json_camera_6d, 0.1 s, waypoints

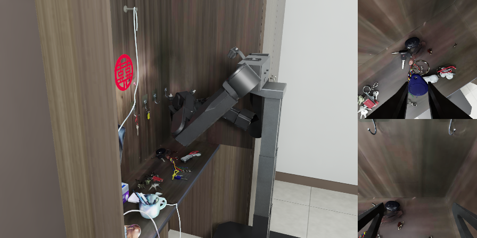R 33 -55 2136, -86 25 45, 37 -31 88, 99. L -23 4 1987, -25 73 64, 82 -19 53, 28. Camera 935, 0 -94 -34
{"right": {"position": [0.033, -0.055, 2.136], "rotation": [-0.353, -0.920, -0.172, 0.370, -0.306, 0.877], "gripper": 0.099}, "left": {"position": [-0.023, 0.004, 1.987], "rotation": [-0.508, -0.661, 0.552, 0.825, -0.189, 0.533], "gripper": 0.028}}

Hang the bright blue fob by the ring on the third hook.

{"right": {"position": [0.033, -0.055, 2.136], "rotation": [-0.353, -0.920, -0.172, 0.370, -0.306, 0.877], "gripper": 0.099}, "left": {"position": [-0.048, -0.052, 2.003], "rotation": [-0.524, -0.786, 0.328, 0.756, -0.251, 0.605], "gripper": 0.018}}
